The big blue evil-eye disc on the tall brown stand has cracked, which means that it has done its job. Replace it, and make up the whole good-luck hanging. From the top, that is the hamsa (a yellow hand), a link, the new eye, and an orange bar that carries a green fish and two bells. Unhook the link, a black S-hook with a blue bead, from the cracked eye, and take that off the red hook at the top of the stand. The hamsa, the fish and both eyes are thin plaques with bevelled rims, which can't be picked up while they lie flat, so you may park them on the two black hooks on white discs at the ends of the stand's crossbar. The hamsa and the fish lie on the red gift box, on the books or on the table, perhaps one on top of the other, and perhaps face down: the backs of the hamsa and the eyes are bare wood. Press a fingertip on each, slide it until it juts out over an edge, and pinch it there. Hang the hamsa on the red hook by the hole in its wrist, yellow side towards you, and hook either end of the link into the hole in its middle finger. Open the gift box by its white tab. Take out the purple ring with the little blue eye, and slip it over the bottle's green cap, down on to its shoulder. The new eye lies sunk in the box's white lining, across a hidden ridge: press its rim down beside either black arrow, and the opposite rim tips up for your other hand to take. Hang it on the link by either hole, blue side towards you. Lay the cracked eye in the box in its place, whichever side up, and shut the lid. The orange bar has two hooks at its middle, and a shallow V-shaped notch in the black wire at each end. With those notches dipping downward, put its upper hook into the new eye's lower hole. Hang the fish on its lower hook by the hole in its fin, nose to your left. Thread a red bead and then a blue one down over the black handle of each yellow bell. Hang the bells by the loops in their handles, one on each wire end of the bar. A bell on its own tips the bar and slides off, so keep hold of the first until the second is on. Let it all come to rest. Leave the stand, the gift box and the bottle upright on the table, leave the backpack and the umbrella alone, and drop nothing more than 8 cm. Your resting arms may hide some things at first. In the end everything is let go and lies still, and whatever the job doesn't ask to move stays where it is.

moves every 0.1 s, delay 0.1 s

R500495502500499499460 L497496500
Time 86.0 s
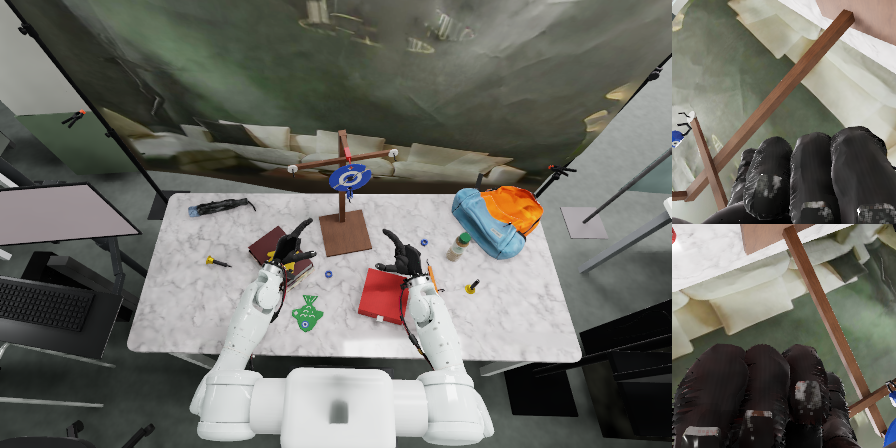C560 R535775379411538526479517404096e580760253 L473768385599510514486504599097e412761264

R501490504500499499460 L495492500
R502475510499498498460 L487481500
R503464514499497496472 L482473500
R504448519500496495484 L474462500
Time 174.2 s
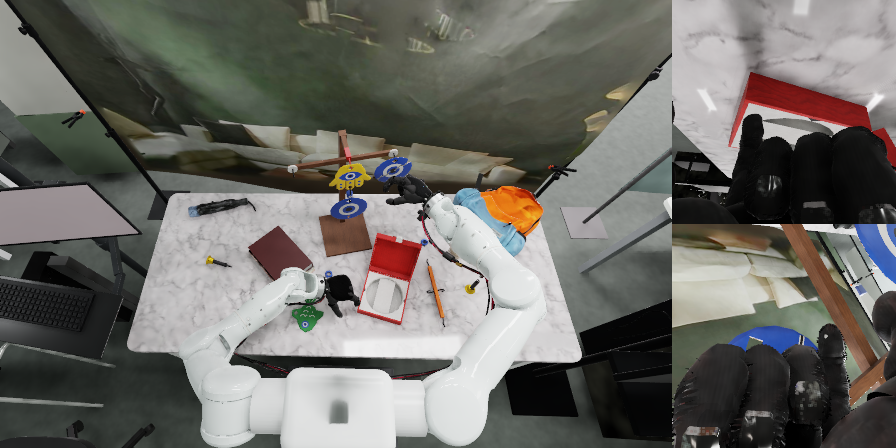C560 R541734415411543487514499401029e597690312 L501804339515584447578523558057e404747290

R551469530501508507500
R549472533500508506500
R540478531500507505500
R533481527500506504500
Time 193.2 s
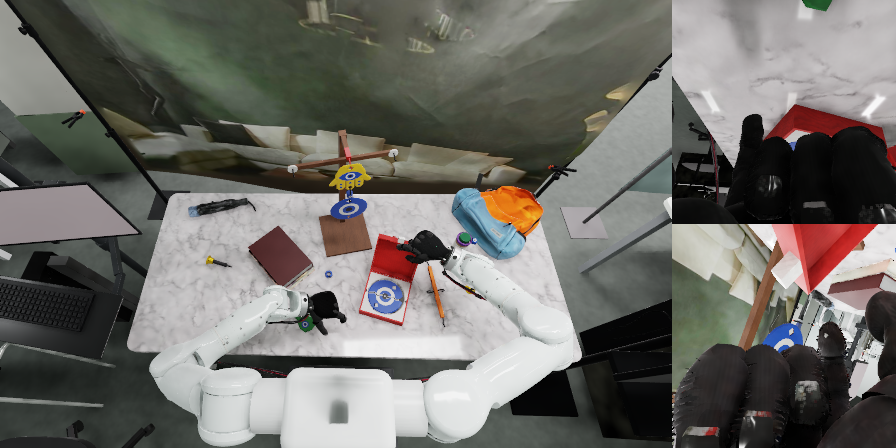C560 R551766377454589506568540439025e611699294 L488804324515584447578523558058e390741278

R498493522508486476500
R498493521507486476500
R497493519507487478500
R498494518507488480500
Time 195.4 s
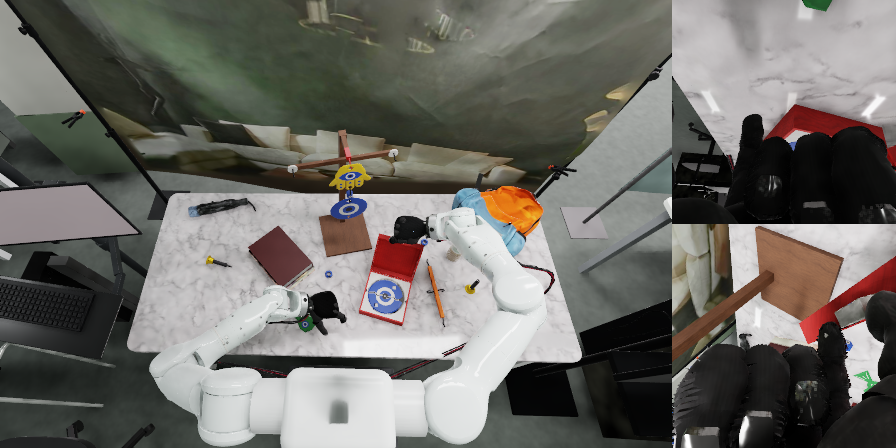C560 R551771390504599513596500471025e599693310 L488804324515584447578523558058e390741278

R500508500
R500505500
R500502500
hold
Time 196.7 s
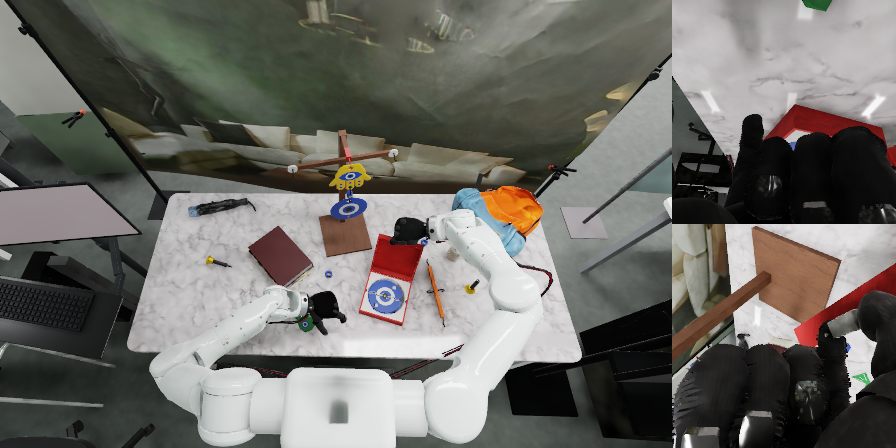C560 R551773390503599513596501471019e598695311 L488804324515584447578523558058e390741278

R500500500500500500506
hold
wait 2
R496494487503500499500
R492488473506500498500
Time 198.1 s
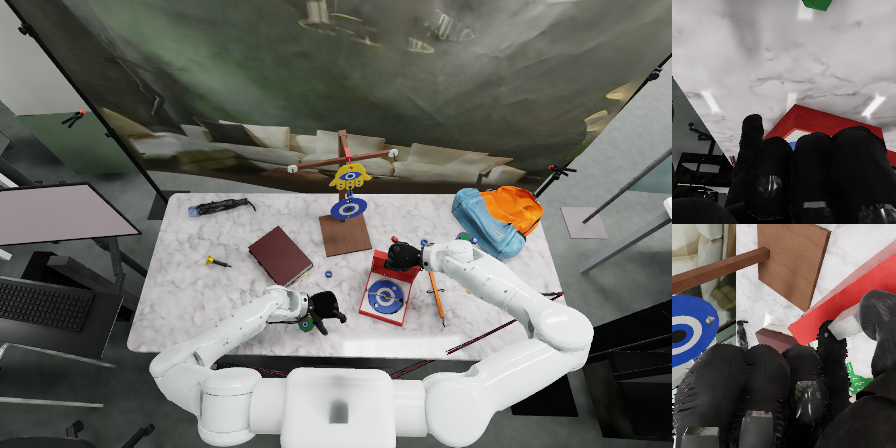C560 R544769365510594532596500471019e615690287 L488804324515584447578523558058e390741278

R488509462506500499500
R488513462506499499500
R489516462505499498500
R490520464505500498500
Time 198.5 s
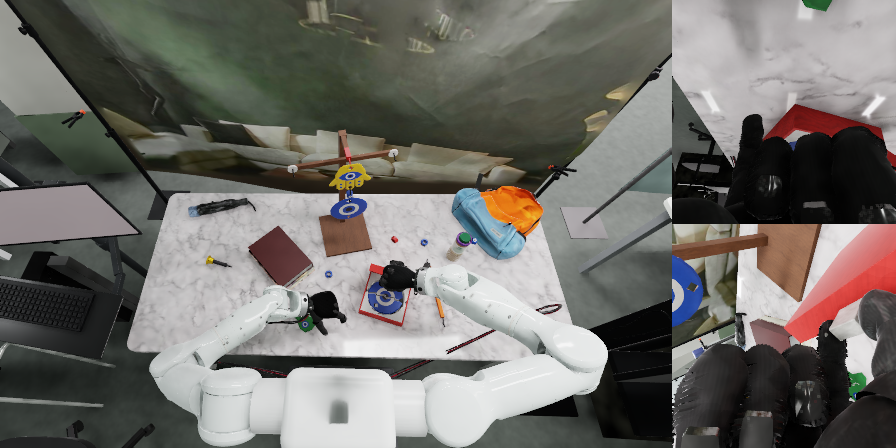C560 R539773352513590543596500472019e619693278 L488804324515584447578523558058e390741278

R490522465505500499500
R491526467505500499500
R493528469505501498500
R494531471505501498500
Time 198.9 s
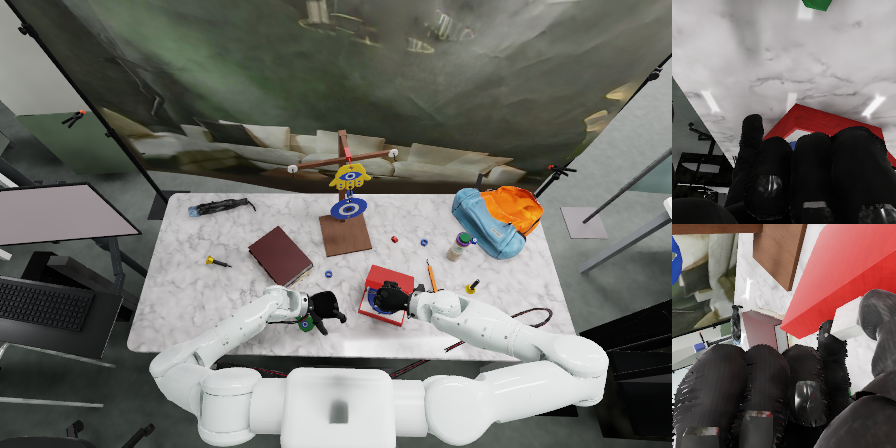C560 R535781341515584552596501472019e620696276 L488804324515584447578523558058e390741278

R494533473504500498500
R496536476504500498500
R497537479505500498500
R499524486
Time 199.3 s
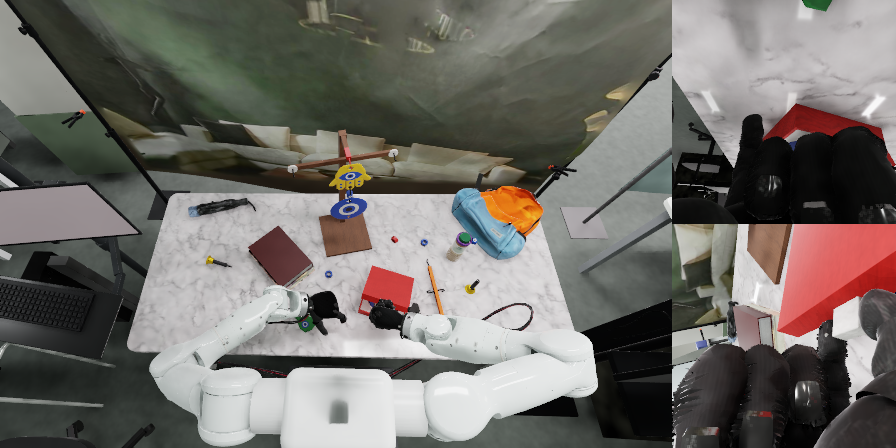C560 R533794333517578560596501472019e618700281 L488804324515584447578523558058e390741278

R501522490501501498500e495513508
R500522494504501498500
R500524493503501499500
R501515496
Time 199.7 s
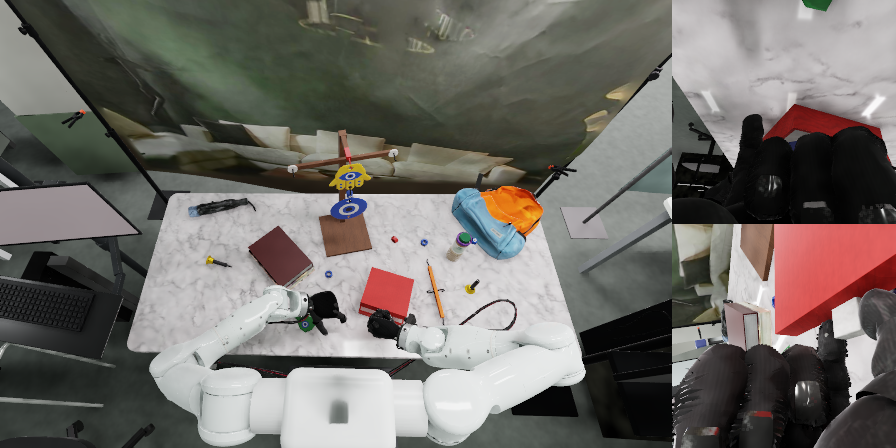C560 R532802330518575563596501472019e615705286 L488804324515584447578523558058e390741278

R502513498501500499500
R501513499502500499500
R501513499502501499500
R502510499502501499500
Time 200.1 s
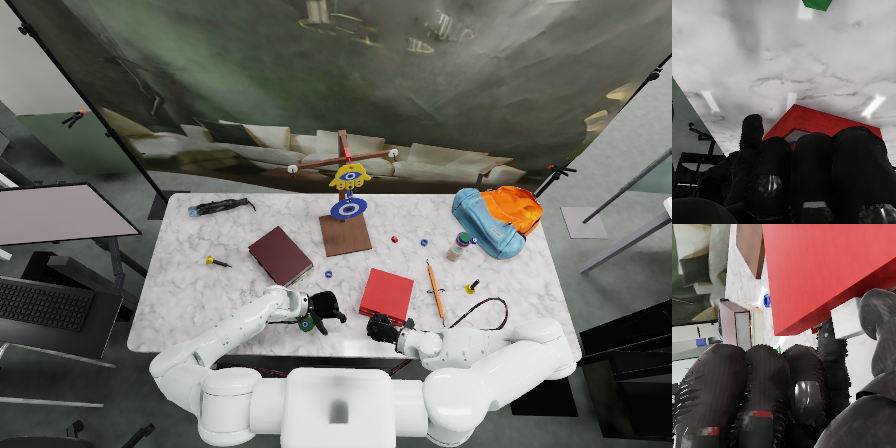C560 R532806329519574565596500472019e613709289 L488804324515584447578523558058e390741278

R502508500
R502509500501500499500
R502509500502501499500
R501508500
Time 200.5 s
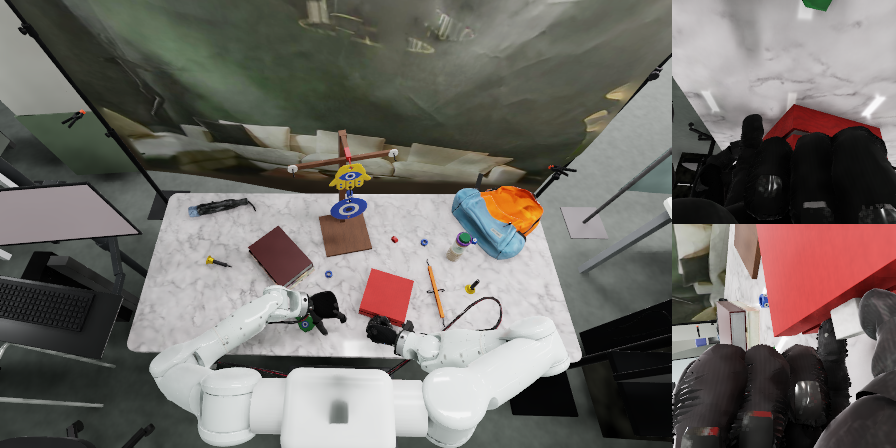C560 R532809329519572567596500472019e612711290 L488804324515584447578523558058e390741278

R501505500
R502502500
R502501501
hold
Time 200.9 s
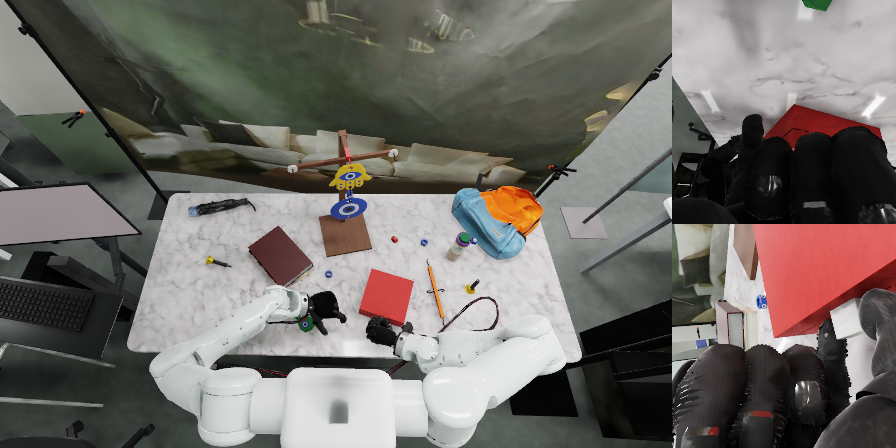C560 R532811329519572567596500472018e611712291 L488804324515584447578523558058e390741278

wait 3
R501501500500500499514
R501500500500500499513
R501500500500500500506
hold
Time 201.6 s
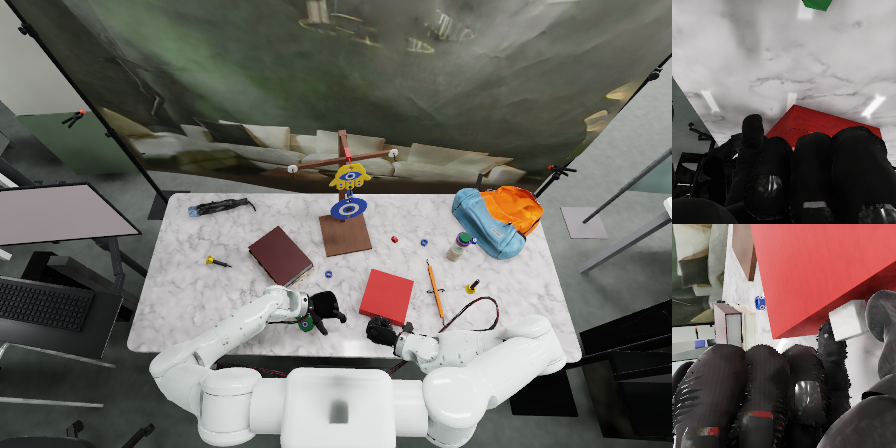C560 R532811329520572567596500471025e611712291 L488804324515584447578523558058e390741278

hold
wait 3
R498498496
R497497491
R495496483
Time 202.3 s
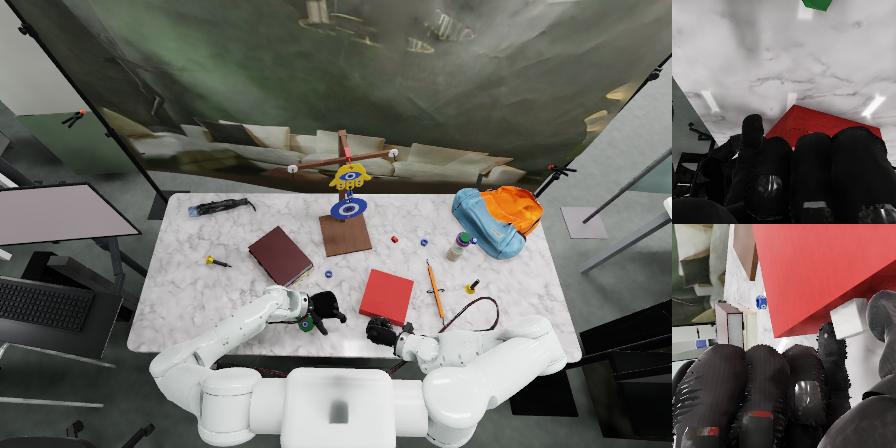C560 R532810328520571567596500472025e612712290 L488804324515584447578523558058e390741278

R494496477
R496495478499502502500
R499494482500504503500
R505493488500508507500
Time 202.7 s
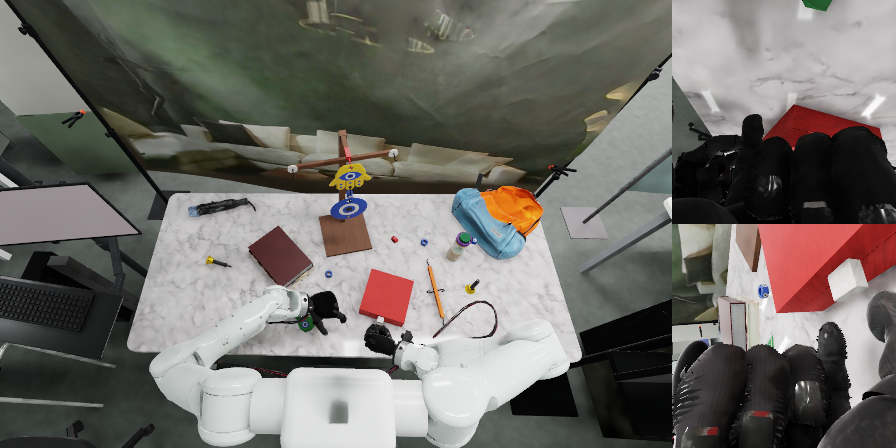C560 R531808320520571567595502469025e613713287 L488804324515584447578523558058e390741278

R509493490500511511500
R516492494501515516500
R521491497501519519500
R522493499500518517500
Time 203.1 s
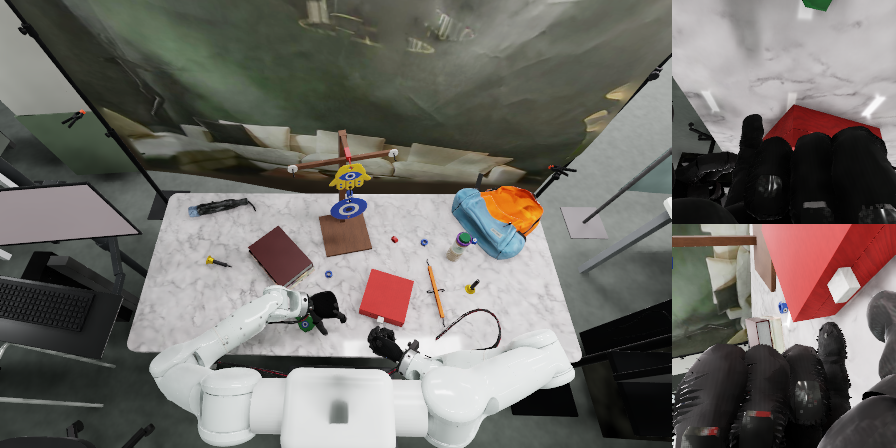C560 R536804318517575564584523450025e615715282 L488804324515584447578523558058e390741278

R519494499500516515500
R513496500501512511500e506508472
R509499499500508507500e507508463
R508499500500506505500
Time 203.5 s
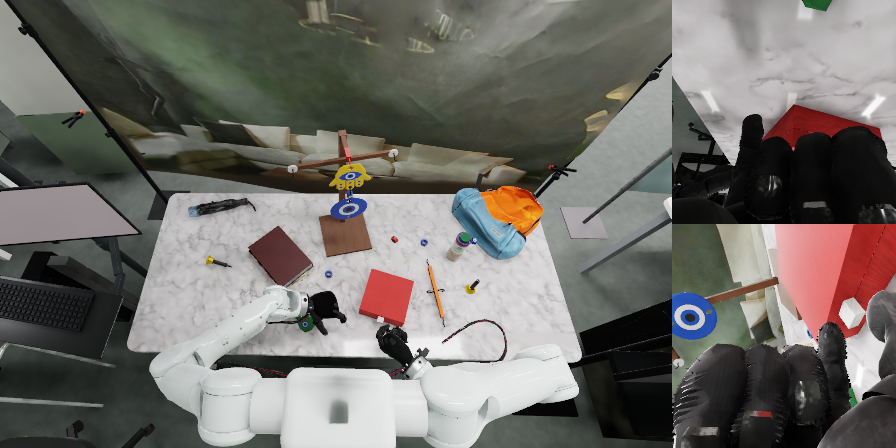C560 R541802318515577562569537437025e616718273 L488804324515584447578523558058e390741278

R508499501500506505500
R507499501500506505500
R507499501501506505500
R507499501501506505500
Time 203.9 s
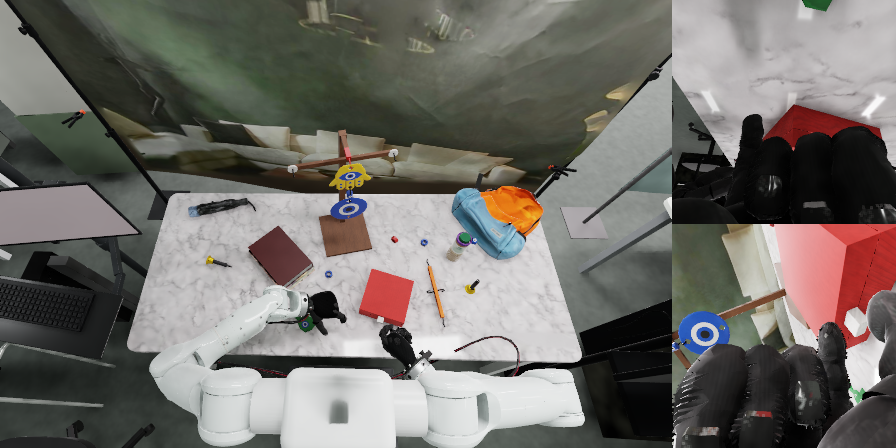C560 R544801318514578562561542433025e617720261 L488804324515584447578523558058e390741278

R509500501500506505500
R508499501500507507500
R509499502501508508500
R513499502501512510500
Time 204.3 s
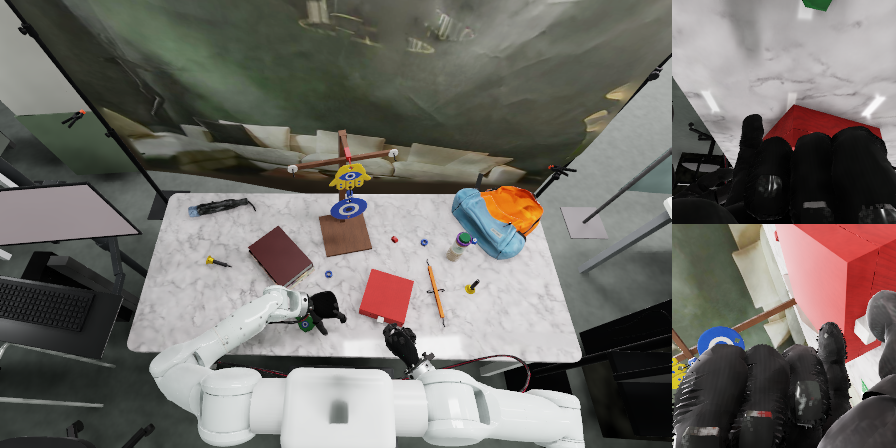C560 R546800318512578561551548429025e615723248 L488804324515584447578523558058e390741278

R517500503500515513500
R522501504501518517500
R526502506501521519500
R528504506501523520500
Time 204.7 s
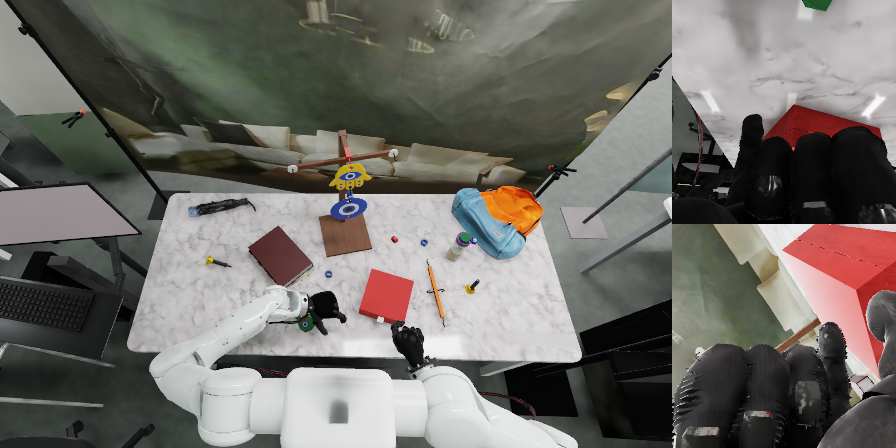C560 R554800320507580559520557420025e607730232 L488804324515584447578523558058e390741278

R526504507502522520500e467520466
R525505508502522521500e462521466
R526506508501522521500
R526506509501522521500
